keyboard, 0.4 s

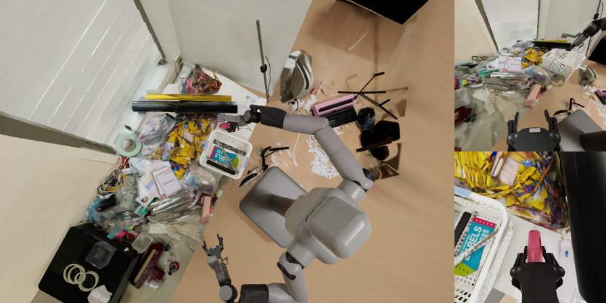R 7 1369 352, -46 89 2, 7 1 100, 38. L -82 1253 -289, -33 59 74, 91 1 41, 70. Camera 1406, 0 99 14, 100 0 0

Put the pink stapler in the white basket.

R> d1 r21 w1 x38
